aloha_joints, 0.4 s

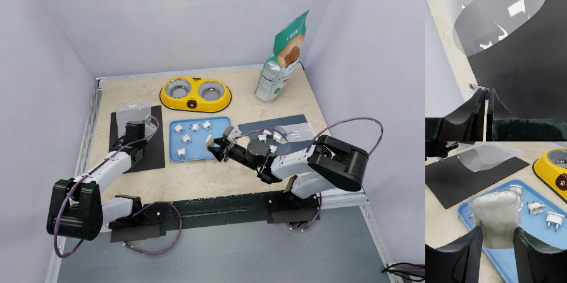R joints 55 77 12 65 1 -1, 213 -10 143, 59 80 -2, 81 -59 1, 34. L joints -14 67 28 -10 -29 34, 279 341 75, 66 35 -66, -33 -66 -67, 4. Camera -190 12 889, 49 -3 -87, -10 -99 -2
[-0.237, 1.175, 0.489, -0.168, -0.512, 0.597, 0.04, 0.967, 1.353, 0.212, 1.132, 0.016, -0.012, 0.40]

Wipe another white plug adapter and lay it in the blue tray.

[-0.123, 1.332, 0.690, -0.614, -0.231, 1.180, 0.00, 0.967, 1.353, 0.212, 1.132, 0.016, -0.012, 0.00]
